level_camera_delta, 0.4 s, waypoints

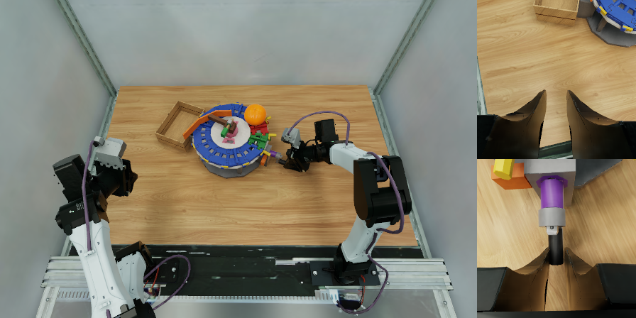R 160 903 502, -73 63 26, 38 7 92, 17. L -325 723 372, 20 54 82, 97 1 -25, 26. Camera 941, -2 86 50, 100 2 0

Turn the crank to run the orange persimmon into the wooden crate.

R482495466497497503483 L500500500500500500501
